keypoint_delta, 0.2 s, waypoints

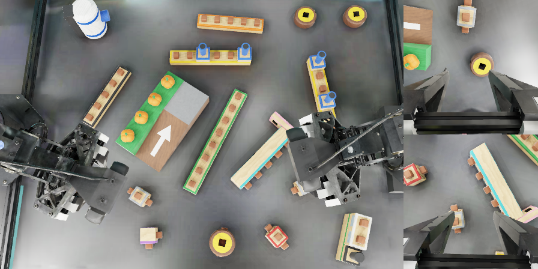R 154 649 102, -43 90 -7, -24 -4 97, 50. L -225 638 79, 14 99 -6, -41 0 -91, 49. Camera 774, -4 97 25, 100 4 0

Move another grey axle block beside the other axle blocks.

R491531476593520519579525505 L458486517514498490510498502
